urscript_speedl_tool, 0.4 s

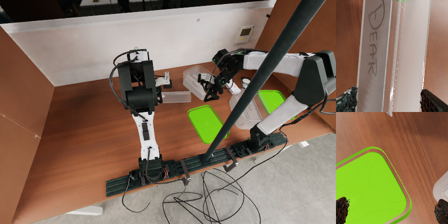R 207 528 534, -44 90 6, 17 2 99, 82. L -40 531 514, 44 90 -1, 8 -5 -100, 57. Camera 667, 0 79 61, 100 0 0

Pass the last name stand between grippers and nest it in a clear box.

speedl(in_tool([0.002, -0.016, 0.001, 0.04, 0.03, -0.08]), a=5) # right
rq_move(21) # right
speedl(in_tool([0.050, -0.009, 0.020, -0.09, 0.01, 0.16]), a=5) # left
rq_move(101) # left
